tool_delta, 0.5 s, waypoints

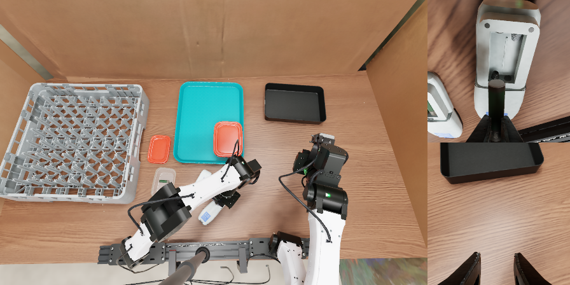R 300 710 243, 20 70 69, 97 -2 -26, 21. L 7 878 113, -26 93 -25, 76 3 -65, 9. Camera 945, -1 93 37, 100 1 0

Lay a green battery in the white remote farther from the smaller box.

R500500500500500500501 L505509497500501507491
